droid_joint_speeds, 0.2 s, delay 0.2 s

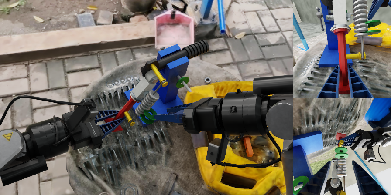R joints -40 -37 -1 -99 -81 88 88, 450 -82 165, 23 76 -60, -63 59 51, 48. L joints -31 43 -37 -87 -50 -26 -3, 483 27 64, 50 -85 -19, -86 -51 0, 16. Camera 94 1 849, 50 -5 -87, 3 -100 7

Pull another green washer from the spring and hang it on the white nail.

[-0.04, 0.19, 0.20, 0.12, 0.21, -0.18, -0.05, 0.52, 0.00, 0.00, 0.00, 0.00, 0.00, 0.00, 0.00, 1.00]
